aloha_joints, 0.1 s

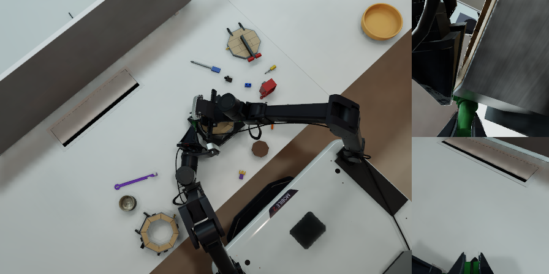R joints 34 116 79 9 -5 -4, 479 31 118, 67 56 -49, 65 -76 0, 14. L joints -19 123 47 77 31 71, 449 61 92, 66 -76 -1, -28 -23 -93, 14. Camera 204 200 1200, 17 -13 -98, -69 -73 -2
[-0.331, 2.144, 0.823, 1.344, 0.534, 1.232, 0.16, 0.592, 2.016, 1.381, 0.159, -0.088, -0.077, 0.16]

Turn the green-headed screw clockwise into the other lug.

[-0.330, 2.142, 0.824, 1.339, 0.543, 1.231, 0.31, 0.594, 2.018, 1.382, 0.154, -0.099, -0.078, 0.00]
